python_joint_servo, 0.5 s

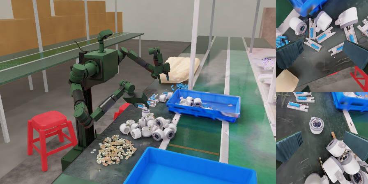R joints 156 -43 -133 -112 92 82 -26, 421 -216 119, 24 61 -75, 97 -17 17, 86. L joints -142 -69 134 -127 -57 131 -37, 446 320 155, 20 2 -98, -57 -81 -14, 86. Camera 943 -1738 814, -32 88 -34, 94 34 0
right.servo_j([2.724, -0.745, -2.325, -1.953, 1.612, 1.427, -0.445])
right.gripper.move(0.086)
left.servo_j([-2.479, -1.199, 2.331, -2.212, -1.003, 2.295, -0.651])
left.gripper.move(0.086)

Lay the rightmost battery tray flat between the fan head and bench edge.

right.servo_j([2.733, -0.687, -2.107, -1.825, 1.726, 1.636, -0.579])
left.servo_j([-2.736, -1.335, 2.485, -2.103, -1.279, 2.277, -1.012])
